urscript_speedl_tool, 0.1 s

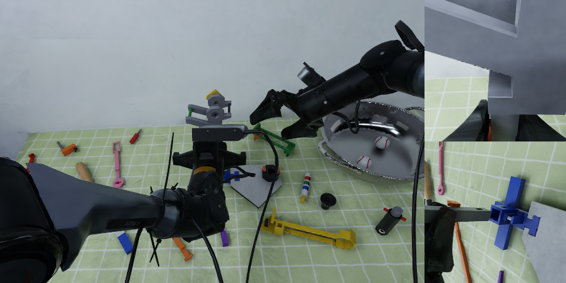R 104 377 420, -72 67 17, 69 68 22, 100. L -27 406 413, 5 26 96, 100 1 -5, 16. Camera 547, -5 70 71, 100 7 0

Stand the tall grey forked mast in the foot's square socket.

speedl(in_tool([0.000, 0.000, 0.000, 0.00, 0.00, 0.00]), a=5) # right
rq_move(0) # right
speedl(in_tool([-0.025, 0.003, 0.008, 0.00, 0.00, 0.00]), a=5) # left
rq_move(255) # left
